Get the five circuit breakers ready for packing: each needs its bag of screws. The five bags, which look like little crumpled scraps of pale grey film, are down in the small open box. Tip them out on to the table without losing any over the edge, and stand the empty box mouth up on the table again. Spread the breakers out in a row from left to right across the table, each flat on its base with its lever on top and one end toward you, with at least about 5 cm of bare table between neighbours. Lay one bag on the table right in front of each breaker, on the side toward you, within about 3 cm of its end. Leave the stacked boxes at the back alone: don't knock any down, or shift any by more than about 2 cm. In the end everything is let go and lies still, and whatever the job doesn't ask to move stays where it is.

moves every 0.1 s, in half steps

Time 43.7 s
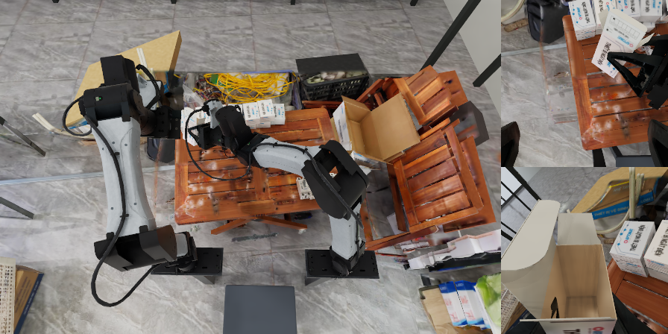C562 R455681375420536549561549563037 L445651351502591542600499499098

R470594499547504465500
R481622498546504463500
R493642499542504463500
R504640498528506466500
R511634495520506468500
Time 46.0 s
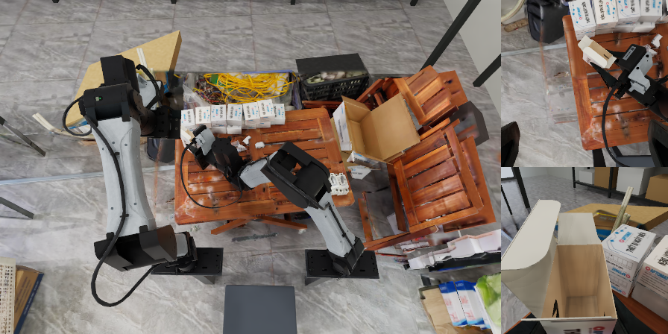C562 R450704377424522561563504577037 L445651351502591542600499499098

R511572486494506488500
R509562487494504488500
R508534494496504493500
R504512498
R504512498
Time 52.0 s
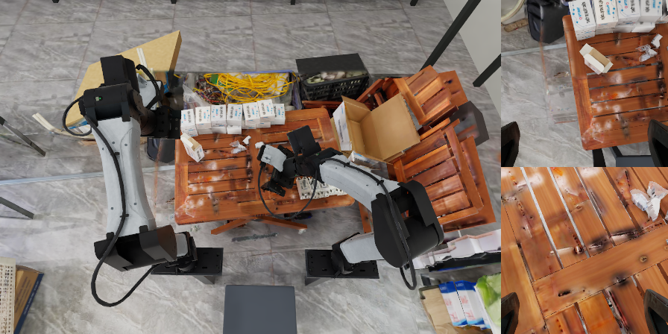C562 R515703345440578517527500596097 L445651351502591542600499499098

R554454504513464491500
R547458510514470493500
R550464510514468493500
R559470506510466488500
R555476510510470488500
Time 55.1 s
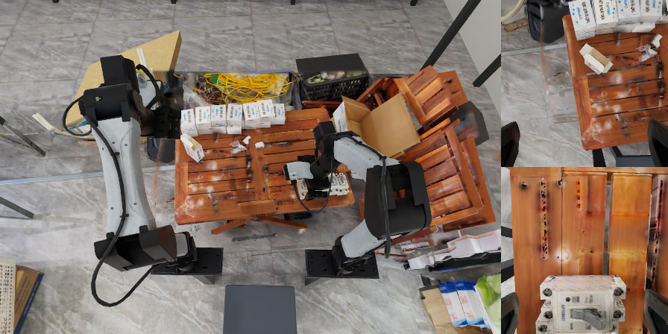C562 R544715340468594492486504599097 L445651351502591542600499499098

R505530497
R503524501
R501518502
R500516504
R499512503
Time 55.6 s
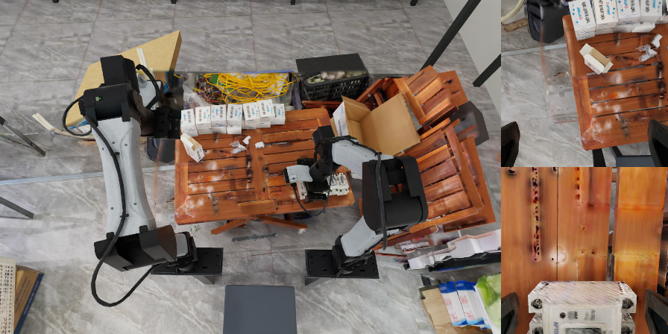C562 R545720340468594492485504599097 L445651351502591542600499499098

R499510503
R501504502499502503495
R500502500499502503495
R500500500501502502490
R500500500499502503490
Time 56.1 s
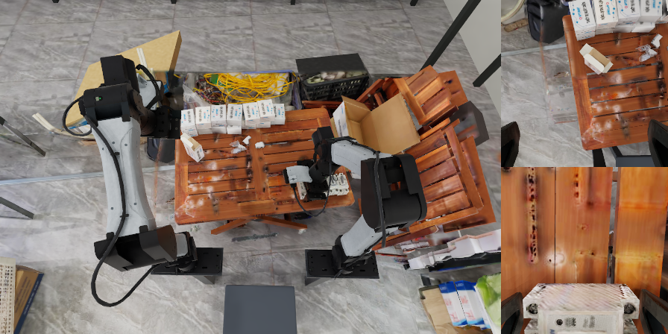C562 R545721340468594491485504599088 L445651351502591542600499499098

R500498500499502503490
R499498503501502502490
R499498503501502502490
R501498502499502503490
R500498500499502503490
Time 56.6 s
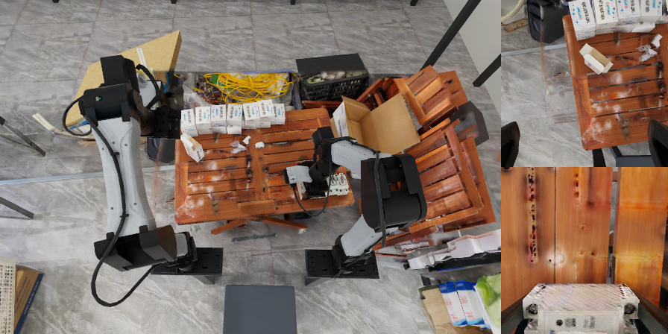C562 R545722340468594492485504599070 L445651351502591542600499499098

R501498502499502503490
R501498502499502503490
R499498503499502503495
R501498502499502503495
R496450500499502503495
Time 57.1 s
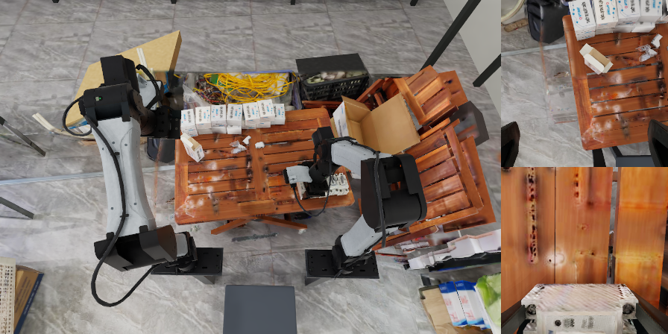C562 R545722340468594492485504599068 L445651351502591542600499499098

R491404500499502503505
R471376514506502504500
R455366539518504504500
R431400533515504504500
R418434524511508504500
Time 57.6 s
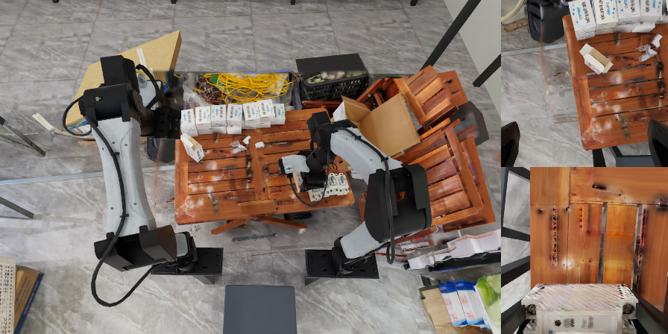C562 R538705340469594489483506598068 L445651351502591542600499499098

R425454516506510504500
R423468516504512503500
R416476520504512503500
R408486522504512503500
R434486520503512501500
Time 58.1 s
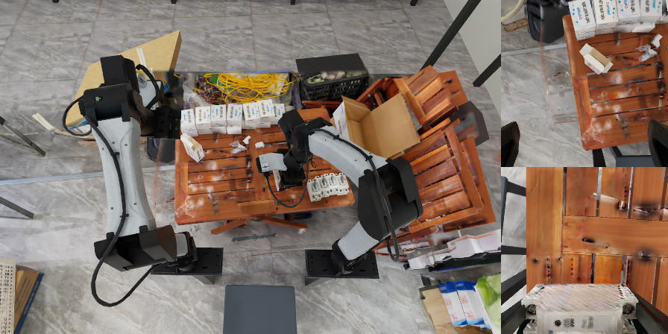C562 R522703340469594489484506598068 L445651351502591542600499499098

R434484520503512501500
R422482524504512503500
R404484524504510504500
R429484520504510504500
R429484520504510504500
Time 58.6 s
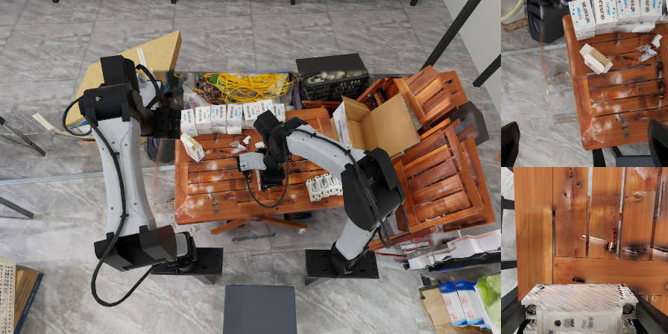C562 R509704342470595490486506599068 L445651351502591542600499499098

R421482522504510504500
R402482523504508504500
R426482517504508503500
R426482517504510504500
R419482521504510504500
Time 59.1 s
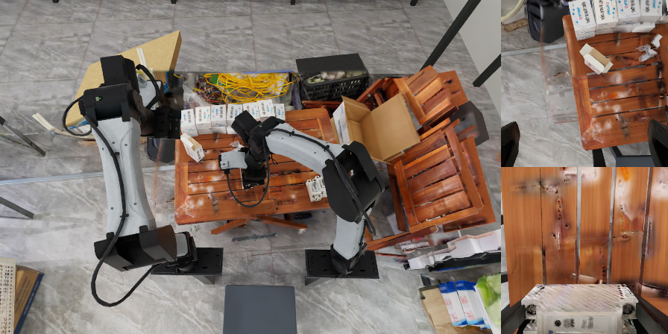C562 R495705343470595491487506599068 L445651351502591542600499499098

R403484520504510504500
R425484516504508504500
R429488514504508504500
R420488518504508504500
R411492518503508505500
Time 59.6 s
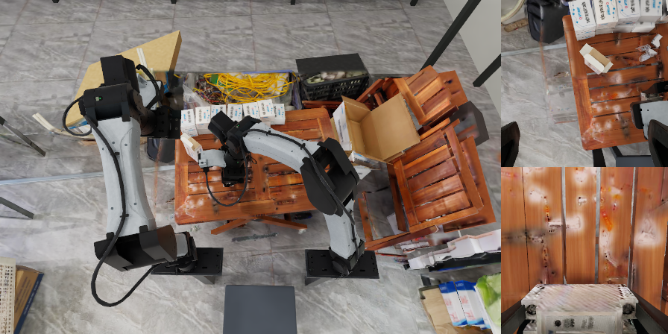C562 R480706345469595492489504599068 L445651351502591542600499499098

R432516512502508504500
R461530506502508504500
R476532510504508503500
R486532503501506502500
R494530496
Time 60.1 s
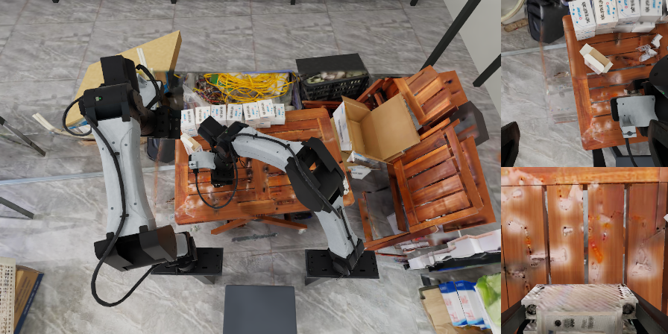C562 R473713347467594495491503600068 L445651351502591542600499499098

R496530493
R495524494
R496522496
R496520496
R496520496
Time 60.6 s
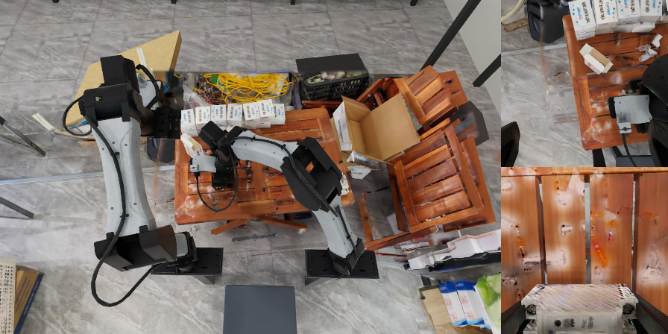C562 R473717347468594494491503600068 L445651351502591542600499499098

R496520496
R496520496
R496514496
R496508496
R496502496
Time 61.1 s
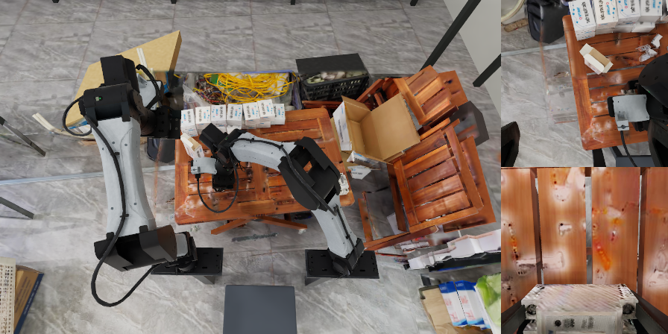C562 R473720347468595494491503600068 L445651351502591542600499499098

R494500496
R496502496
R496502497
hold
hold
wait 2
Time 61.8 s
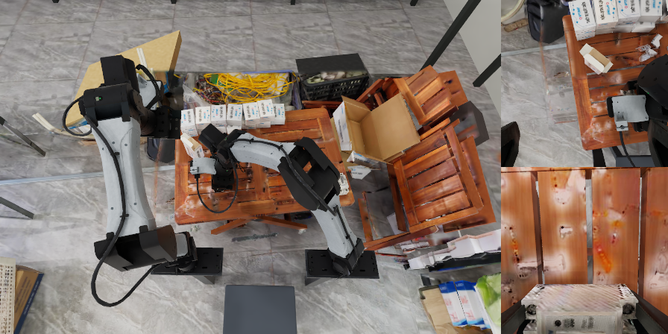C562 R473720347468594494492503600068 L445651351502591542600499499098

hold
hold
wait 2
R493498495
R487500491
R483498488
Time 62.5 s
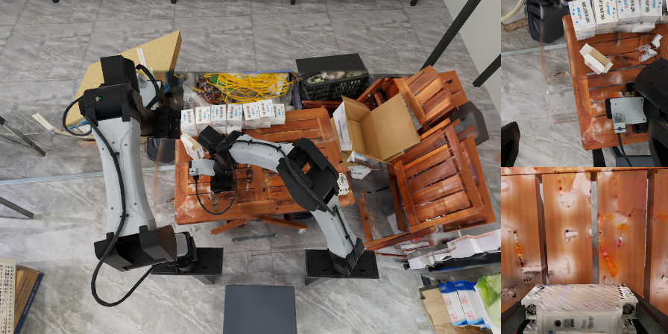C562 R472721345468595494492504600068 L445651351502591542600499499098

R486496494
R486492498
R484490499
R479490497
R477490498
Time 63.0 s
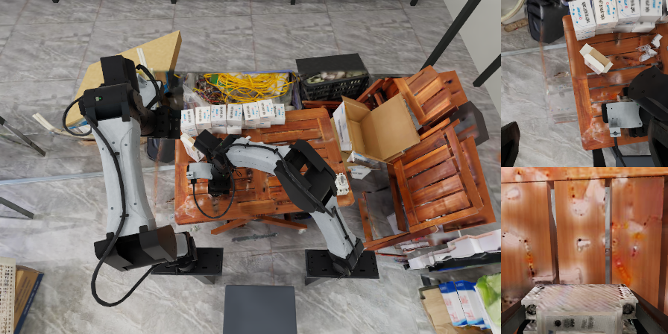C562 R470722343469595493492504600068 L445651351502591542600499499098

R480488501
R482488505
R485488505
R485488505
R485488505
R485488505
R485488505
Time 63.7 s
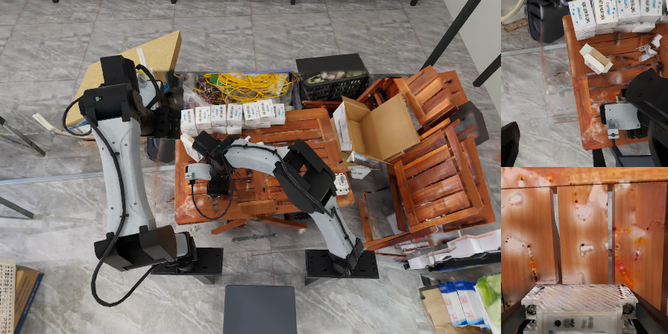C562 R469722342469595494493504600068 L445651351502591542600499499098

R488488506
R492488506
R494490505
R496490504
R496490504
R496490504
R496492504
R497492504
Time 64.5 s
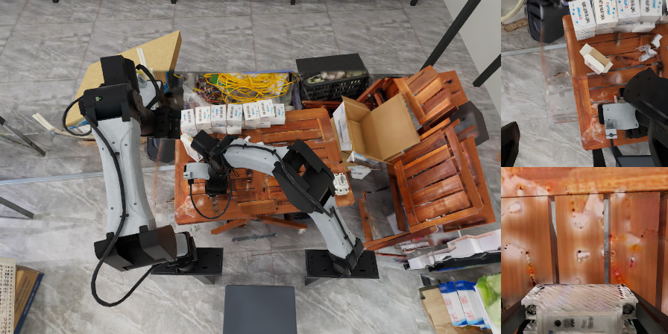C562 R468721343469595494492504600068 L445651351502591542600499499098

R498494501
R498494501
R498494501
R498494501
R498494501
R498494501
R498494501
R498494501
R498494501
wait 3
R502506499
R502514499
R502512499500500500530
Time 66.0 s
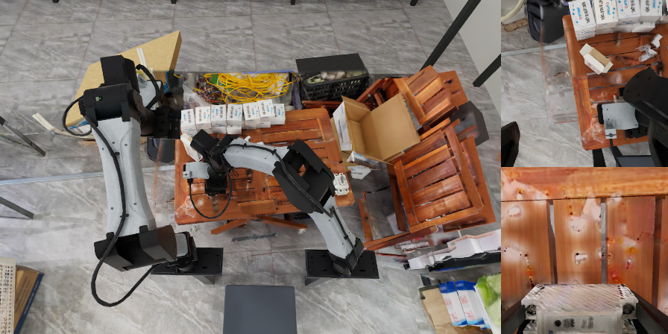C562 R468721343468594495492503600075 L445651351502591542600499499098

R504514498499500498530
R505514497499500498517
R505514497
R505514497
R505514497
R498502501
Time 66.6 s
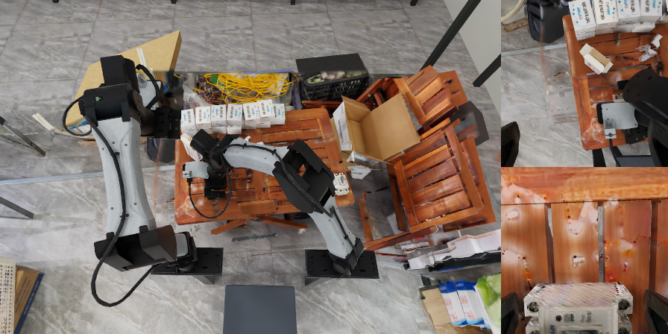C562 R467720344467594495492502600097 L445651351502591542600499499098

R493490504
R490468507
R488454508
R496432504
R501414502
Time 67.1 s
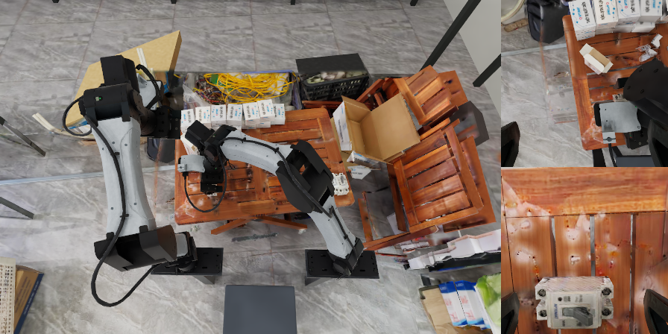C562 R466711345469595494492504600097 L445651351502591542600499499098

R530428501
R553442502502498504500
R564456499
R584468498
R596480499
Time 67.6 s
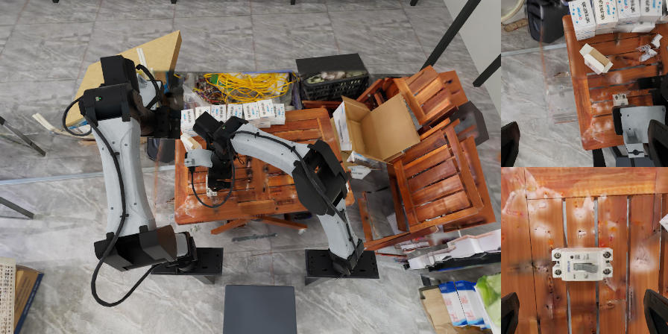C562 R475703344469595493492505600097 L445651351502591542600499499098

R601486496
R598484500504494503500
R597484498504492503500
R597486496504492503500
R597488496504492503500
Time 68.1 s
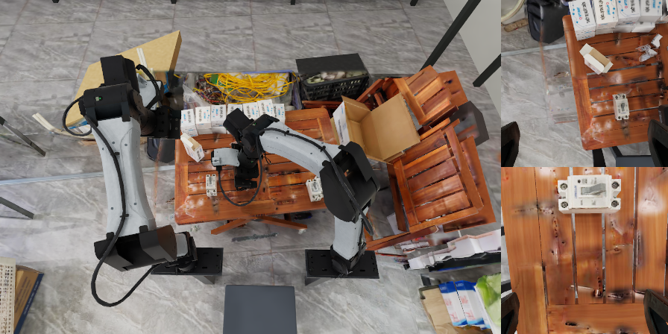C562 R494701343469595492492505600097 L445651351502591542600499499098

R597490493504492503500
R597492493504490503500
R598492491504490503500
R599494488501490502500
R599496483500490500500
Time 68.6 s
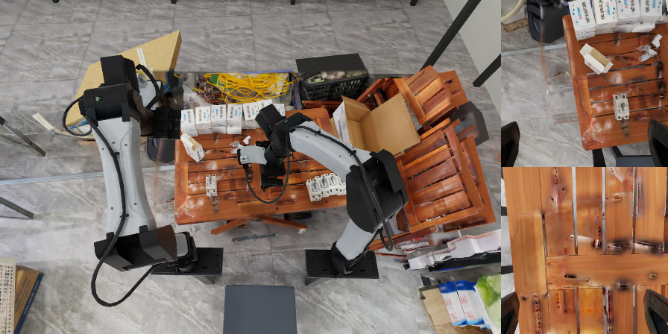C562 R512700344468594494492504600097 L445651351502591542600499499098

R598498482500490500500
R597498483501490502500
R597498483501490502500
R596498481501488502500
R595500479501488502500
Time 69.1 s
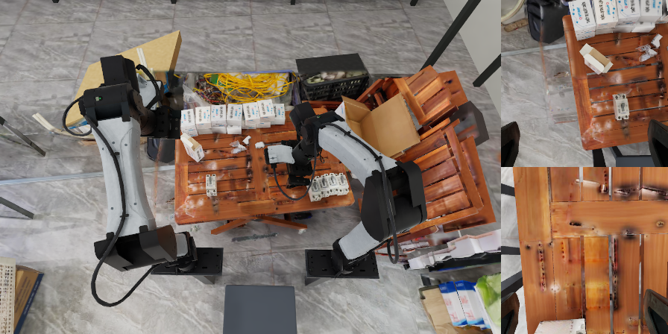C562 R529699344468594493491504600097 L445651351502591542600499499098

R593500480501488502500
R593502480501488502500
R588504478501486502500
R578506476503486501500
R555506476503486501500
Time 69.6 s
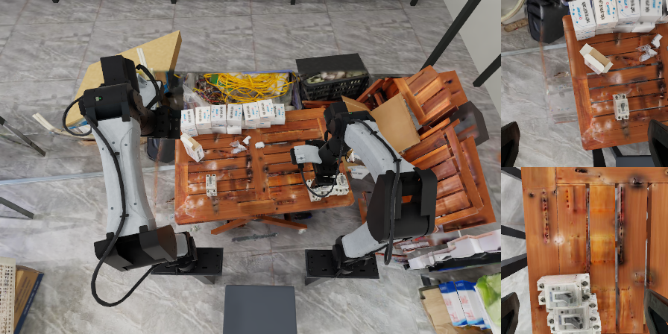C562 R548698344467594493489503599097 L445651351502591542600499499098

R534518478500488500500
R520530478498490501500
R516538478497494499500
R513538482
R513534482
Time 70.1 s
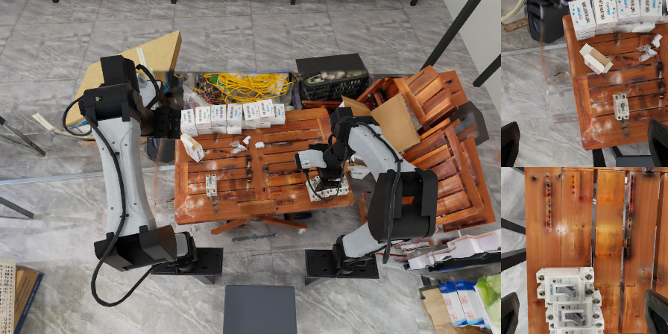C562 R551702343467594493486502599097 L445651351502591542600499499098

R513532482
R513532482
R513532482494498501500
R513534482493498499500
R511530481493498499500
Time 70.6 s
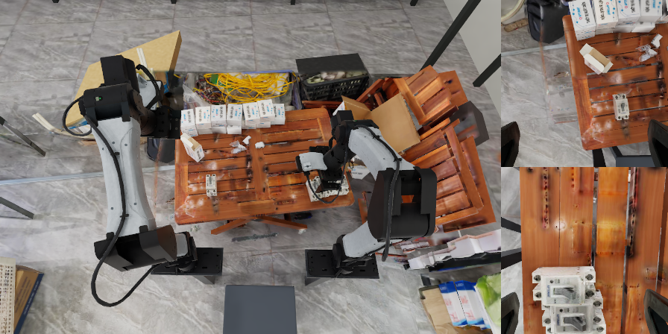C562 R552705343467594494485502599097 L445651351502591542600499499098

R509524482494498501500
R509520482494498501500
R509518482
R507518483494498501500
R507518483
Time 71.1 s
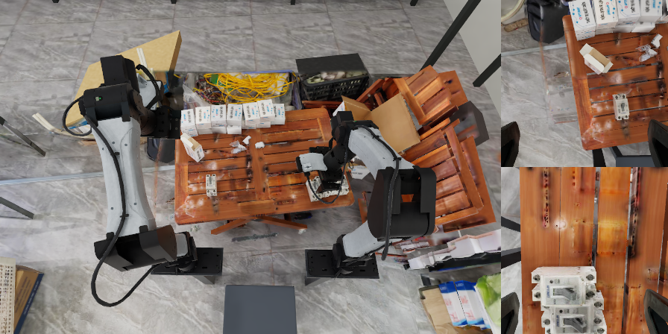C562 R552706343467594494485501599097 L445651351502591542600499499098

R506518481494500501500
R507516483
R506516481
R507516483
R507516483
R507516483
R507516483
R507516483
R504512487
R503508492
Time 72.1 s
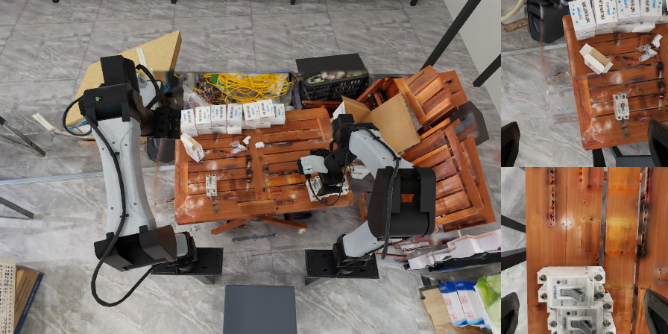C562 R553707341467594491485504599097 L445651351502591542600499499098

R500504496
hold
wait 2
R504522489
R505542479499502498500
R505548475
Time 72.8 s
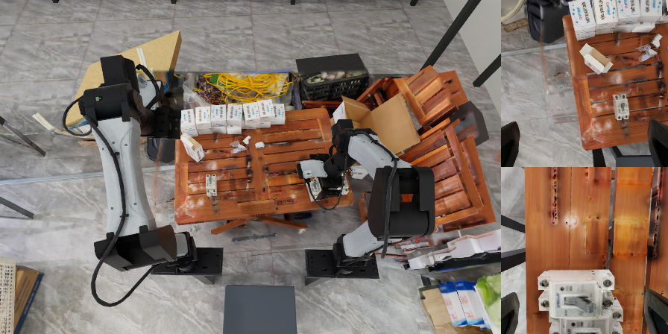C562 R553712339467594491485504599097 L445651351502591542600499499098

R504542482
R505534493
R505530497
R504524500
R503520501
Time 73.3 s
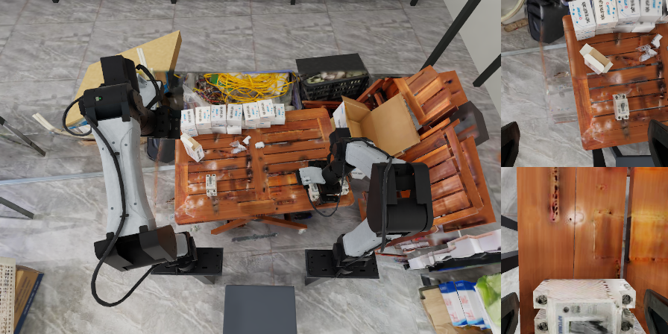C562 R553719338467594491485504599097 L445651351502591542600499499098

R501516502
R501512502
R503508501499502498495
R502504499499502498495
R502502499499502498490
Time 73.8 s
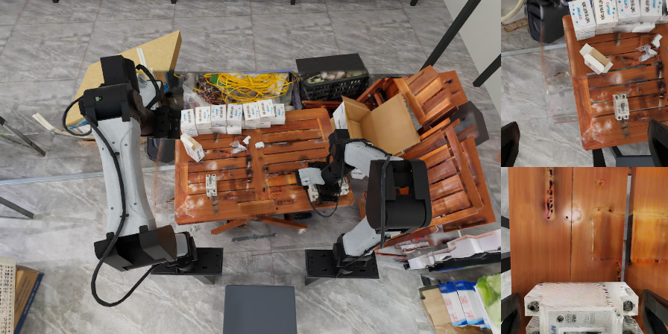C562 R553721338467594491485504599092 L445651351502591542600499499098

R502502499499502498490
R502500499499502498490
R502500499499502498490
R502500499499502498490
R502500499499502498490
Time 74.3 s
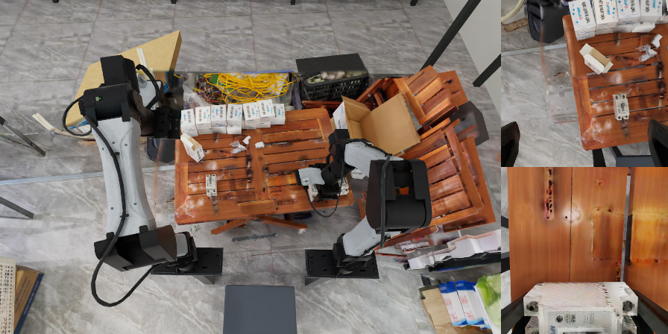C562 R553721339467594492485504599073 L445651351502591542600499499098

R502500499499502498490
R502500499499502498490
R502500499499502498490
R502500499499502498495
R502500499499502498495
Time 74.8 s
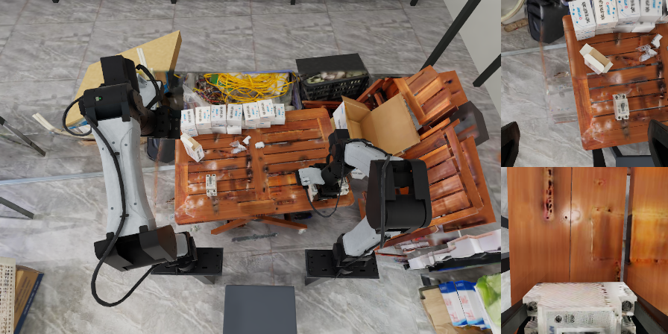C562 R553721339467594492485504599068 L445651351502591542600499499098

R500488504499500498495
R500476509499500498505
R498456514
R497436524506500499500
R493416526511498499500
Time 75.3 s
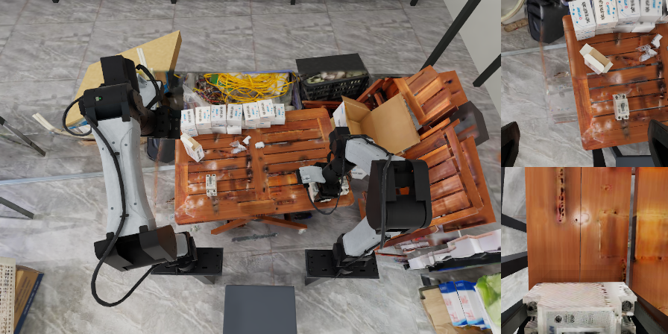C562 R553717337467593486487510599068 L445651351502591542600499499098

R488400522513498500500
R488406522516498501500
R463418523516498501500
R440430519513498500500
R446446516510498502500
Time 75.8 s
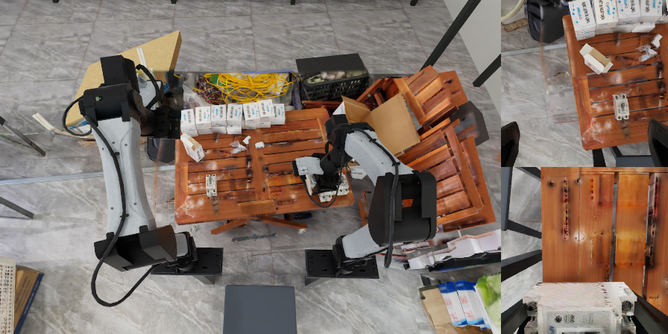C562 R548704338468594489486507599068 L445651351502591542600499499098

R440462519510502502500
R428474521510504502500
R411480523508504503500
R407484529508506503500
R407490529505506502500
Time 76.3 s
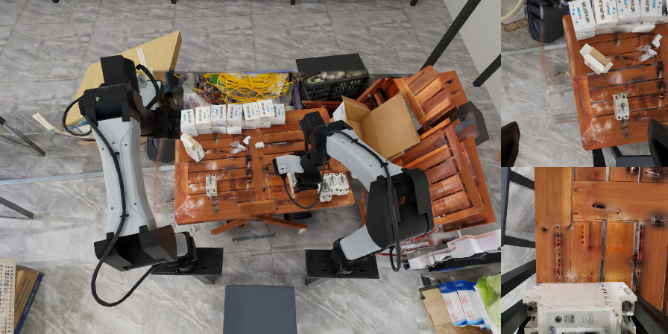C562 R533703339468594490486506599068 L445651351502591542600499499098

R408492526503506501500
R406490527505506502500 L506504508502504499495
R405490530505506502500 L514506515504508498495
R406490527505506502500 L519510520504512498490
R404490526505506502500 L526516520503516496490
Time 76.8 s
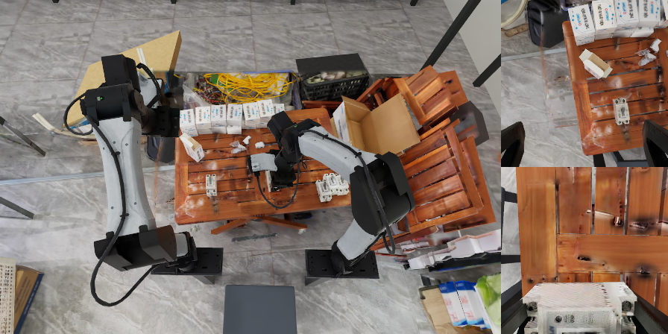C562 R516705341469595489488507599068 L446652353502589545600499497088

R402490527506506504500 L529518521503518496490
R402490527506506504500 L529520521503518496490
R404498526506506504500 L531520522503520496490
R403504525506504504500 L534520523503522496490
R414504521506504504500 L531518520501520497490
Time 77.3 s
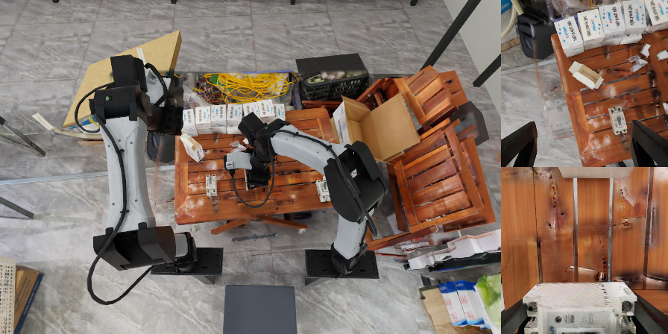C562 R499708344470595490490507599068 L450653357507587548599498488070

R439518517506502504500 L531520520501518497490
R463526516506502504500 L528520520501518497490
R476532514506500504500 L527520518501516497490
R484534504 L523520515499514498490
R491532496 L520518512498512496490
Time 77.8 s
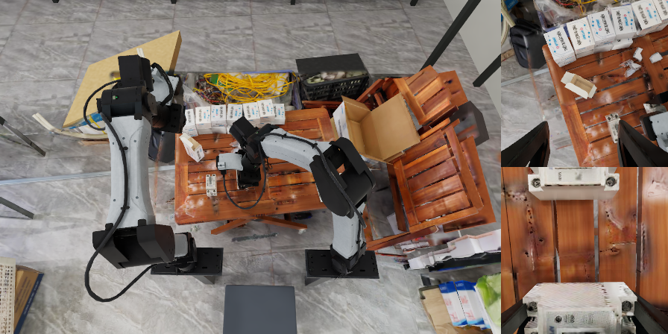C562 R493714347467594494493504600068 L453655360511586550598498481051

R492530493 L520518512498512496490
R491524496 L520518512499514498490
R491522496 L520518512499514498493
R493522495 L520518512499514498500
R493522495 L522518512499512498500
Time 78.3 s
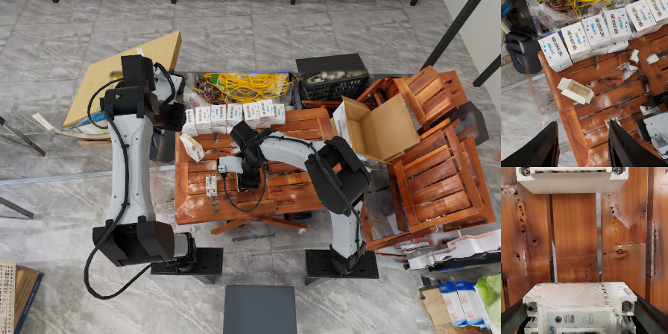C562 R493719347467594494493504600068 L454656363514585551597498477039

R493522495 L522518512498512496500
R493518495 L518516509498510496500
R491512496 L515514508496510497500
R491506496 L513514504497508499500
R491504496 L511512504497506499500
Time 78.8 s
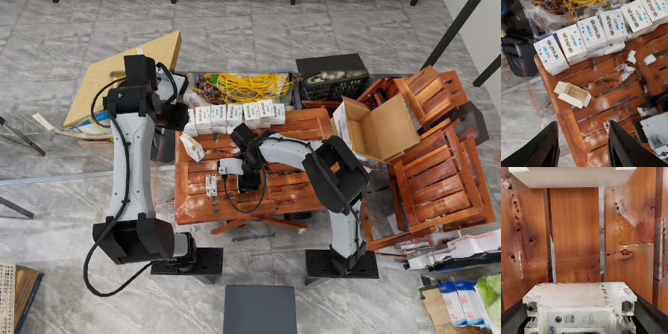C562 R493721346468594493493504600068 L456657364515585550597498474039

R491504496 L510510502497506499500
R491504496 L510510502497506499500
R491504496 L510510502497506499500
R491504496 L510510502497506499500
R494504496 L510510502
R497504499 L508510503
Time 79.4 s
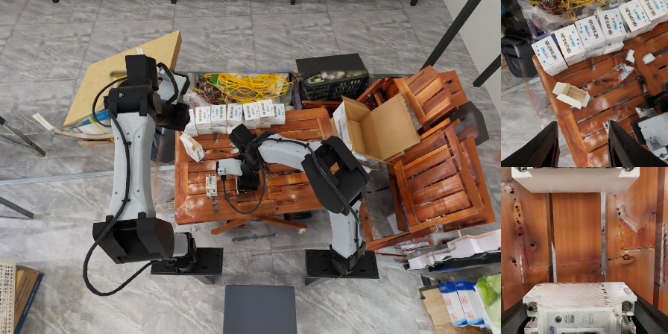C562 R493721346467594494492504600068 L456657364516585550596498473039

L505508502
L504504500
L503504501
hold
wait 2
R499502498499498498531
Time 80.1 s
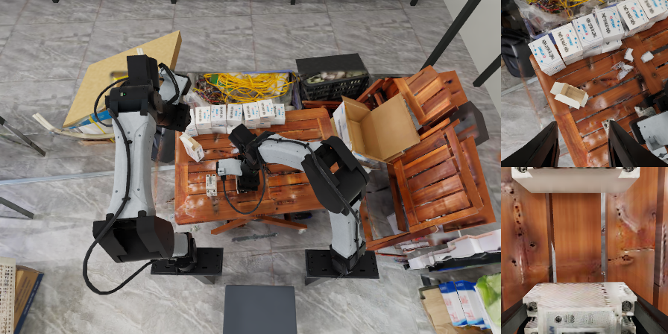C562 R492722346468594494491504600075 L457658364517586549596497472039

R499502498499500498531
R498498501500500500517
R500496504
R500494504
R500494504
R494482510 L518520509497510504500
R488468515 L538542517493522508500
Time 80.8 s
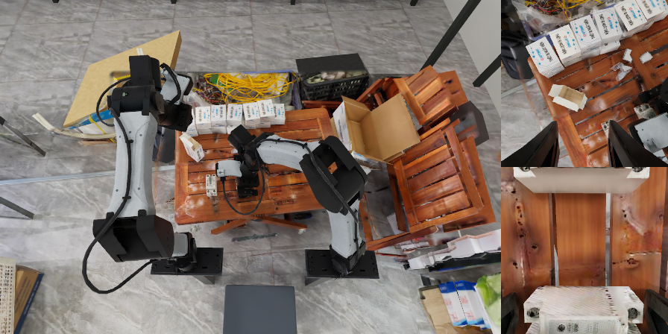C562 R492722345468594493491504599097 L458659364518585549595497470039

R483444520 L547560521488530511500
R480422522504502504500 L546566524485532514500
R486402521507502505500 L540558522489530514500
R494390519508500507500 L535552520492528515500
R496390518509500509500 L523540515494522514500
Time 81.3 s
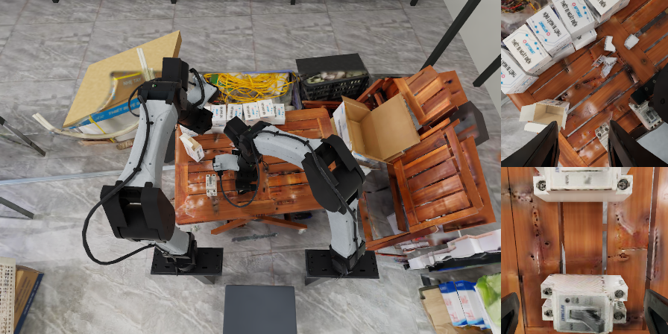C562 R492714346473595488491510599097 L469672369523591535586498448039

R522400518513500512500 L522540516494522514500
R551414517513500513500 L522540516494522514500
R571428511510500511500 L522540518494522514500
R589448504506500508500 L523536520496522513500
R592462496504498507500 L522532522496520513500
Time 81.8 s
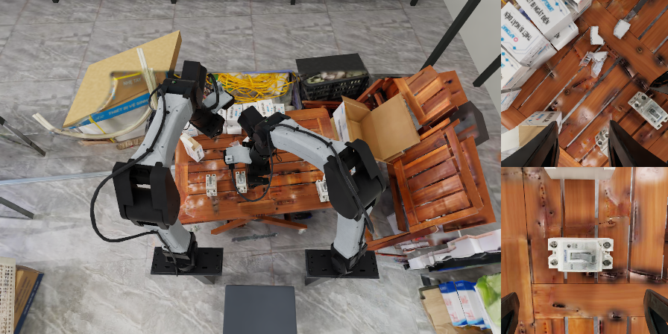C562 R502705347471595492490505599097 L475682371523594524576499435039

R592464492504498507500 L523528524497520513500
R564464494505498509500 L514512524501514511500
R564464494505496509500 L515506526505516509500
R573466490503496510500 L518506531505518511500
R588466489502498508500 L525514532503520510500
